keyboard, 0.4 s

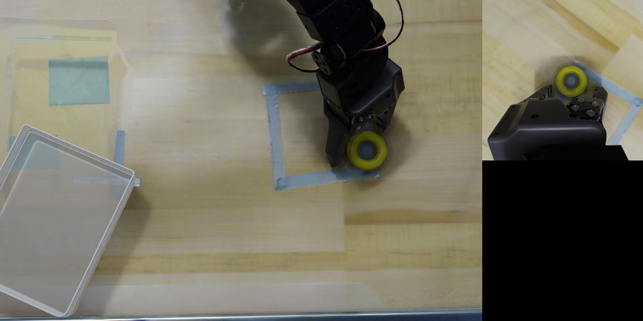R 123 799 178, 26 92 -31, -78 1 -62, 54. Camera 810, -1 98 19, 100 1 0

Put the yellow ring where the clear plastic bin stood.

> a16 r51 w20 k6 l5
